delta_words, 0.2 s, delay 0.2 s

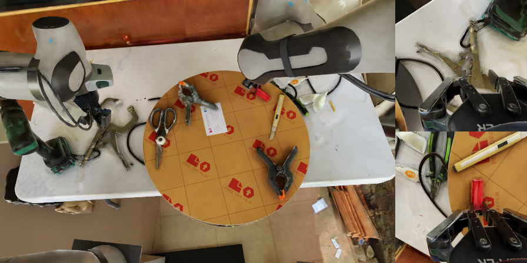R 150 668 450, 0 100 -1, -68 -1 -73, 21. L -351 695 347, -10 97 -20, -90 0 44, 48. Camera 763, -4 91 41, 100 5 0

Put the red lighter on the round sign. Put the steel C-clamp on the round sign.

R right 3 up 4 near 3 tipaway 0 close 21 L left 8 down 8 away 5 tipnear 2 tipleft 1 open 1
